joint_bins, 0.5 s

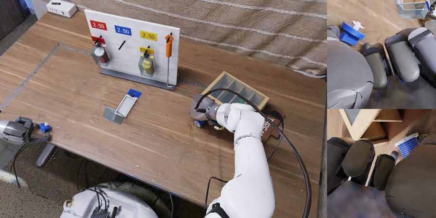R joints 3 -55 -75 -65 -99 31 -34, 640 -303 30, 39 -17 -91, -42 -91 0, 46, tips -17 -138 238, -14 -190 237, 4 -138 136, 28 -137 128, 37 -151 114. L joints 78 76 16 -98 136 13 54, 381 278 24, 83 -24 -50, -28 -96 0, 50, tips -60 139 223, -57 198 224, -24 140 125, -1 144 121, 16 150 113. Camera 84 -330 901, 52 18 -84, 33 -94 0

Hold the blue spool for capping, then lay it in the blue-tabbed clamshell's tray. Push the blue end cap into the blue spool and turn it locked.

126 131 127 133 126 124 126 9 131 121 126 130 133 126 128 128 128 128 128 128 128 128 128 121 121 133 134 135 128 133 9 133 138 126 133 116 126 128 128 128 128 128 128 128 128 128
